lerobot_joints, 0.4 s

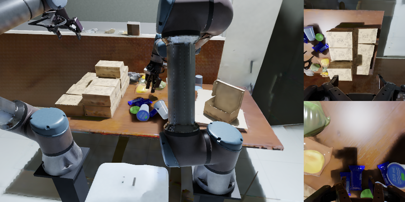R joints 103 -67 99 -115 -77 -115, 510 8 89, -16 20 -97, -79 -61 1, 53. L joints 72 -127 113 -102 -82 -16, 370 366 414, 46 0 -89, -2 100 -1, 87. Camera -491 -128 643, 84 11 -53, 13 -99 0
{"right_j1.pos": 102.7, "right_j2.pos": -67.4, "right_j3.pos": 99.1, "right_j4.pos": -115.0, "right_j5.pos": -77.1, "right_j6.pos": -115.4, "right_grip.pos": 61, "left_j1.pos": 72.4, "left_j2.pos": -126.7, "left_j3.pos": 113.0, "left_j4.pos": -102.4, "left_j5.pos": -81.9, "left_j6.pos": -16.4, "left_grip.pos": 100}

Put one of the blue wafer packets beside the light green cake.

{"right_j1.pos": 103.8, "right_j2.pos": -64.0, "right_j3.pos": 102.9, "right_j4.pos": -122.5, "right_j5.pos": -77.0, "right_j6.pos": -113.7, "right_grip.pos": 61, "left_j1.pos": 72.4, "left_j2.pos": -126.7, "left_j3.pos": 113.0, "left_j4.pos": -102.4, "left_j5.pos": -81.9, "left_j6.pos": -16.4, "left_grip.pos": 100}
